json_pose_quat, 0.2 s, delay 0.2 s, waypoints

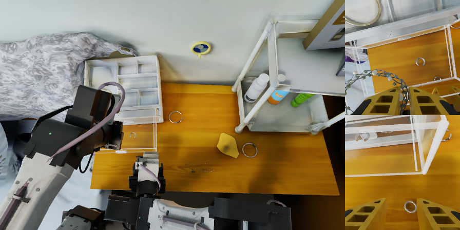R 175 70 59, 81 4 -59, 0 -100 -7, 32. L 244 158 181, 34 -7 -94, -16 -99 2, 7. Camera 65 -4 776, 35 0 -94, -1 -100 0
{"right": {"position": [0.175, 0.070, 0.059], "rotation": [0.032, -0.890, 0.018, -0.454], "gripper": 0.032}, "left": {"position": [0.244, 0.158, 0.181], "rotation": [0.023, 0.981, -0.077, 0.178], "gripper": 0.007}}

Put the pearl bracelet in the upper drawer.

{"right": {"position": [0.179, 0.064, 0.027], "rotation": [0.000, -0.872, 0.003, -0.490], "gripper": 0.033}, "left": {"position": [0.259, 0.158, 0.136], "rotation": [0.015, 0.982, -0.067, 0.176], "gripper": 0.004}}
